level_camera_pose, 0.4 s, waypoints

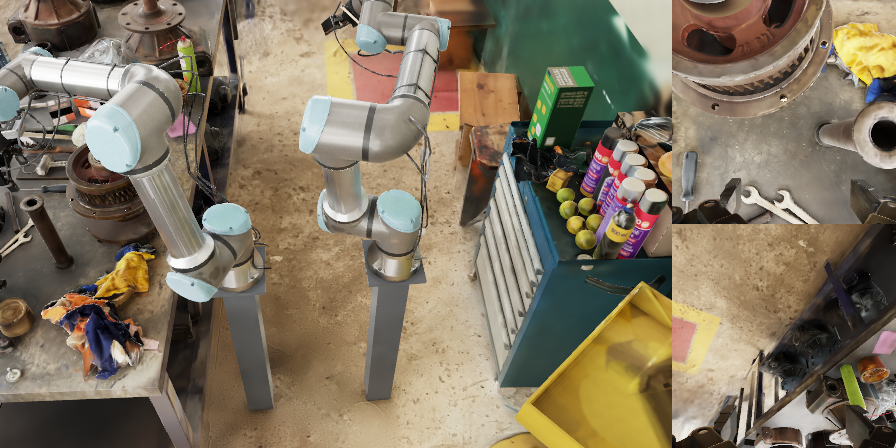R 13 882 1545, -38 72 58, -85 -2 -53, 88. L -809 1063 1109, 14 99 3, 6 2 -100, 88. Camera 1317, 0 74 67, 100 -1 0
R503720636462572558415498447088 L298766527514599503506502400088

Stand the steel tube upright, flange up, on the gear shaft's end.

L310754507500600500509500400088
